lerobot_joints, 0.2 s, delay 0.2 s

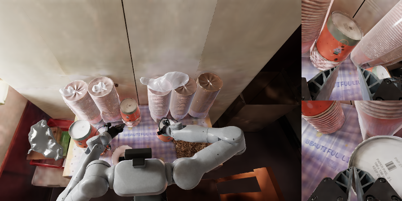R joints 18 -25 -53 -128 111 14 -28, 351 -143 144, 40 32 -86, 40 -91 -15, 1. L joints 121 -49 -99 -139 -87 37 21, 361 135 244, 71 -51 -49, -18 -80 57, 34. Camera -92 -45 1283, 53 -2 -85, -6 -100 -1
{"right_j1.pos": 17.5, "right_j2.pos": -24.5, "right_j3.pos": -52.9, "right_j4.pos": -127.9, "right_j5.pos": 111.4, "right_j6.pos": 13.7, "right_j7.pos": -27.9, "right_grip.pos": 1, "left_j1.pos": 121.2, "left_j2.pos": -48.6, "left_j3.pos": -98.9, "left_j4.pos": -138.7, "left_j5.pos": -87.2, "left_j6.pos": 37.2, "left_j7.pos": 21.3, "left_grip.pos": 41}

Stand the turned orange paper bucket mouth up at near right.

{"right_j1.pos": 25.0, "right_j2.pos": -16.6, "right_j3.pos": -51.7, "right_j4.pos": -131.7, "right_j5.pos": 115.4, "right_j6.pos": 21.4, "right_j7.pos": -26.0, "right_grip.pos": 0, "left_j1.pos": 126.2, "left_j2.pos": -57.7, "left_j3.pos": -95.2, "left_j4.pos": -136.9, "left_j5.pos": -93.3, "left_j6.pos": 32.5, "left_j7.pos": 6.4, "left_grip.pos": 41}
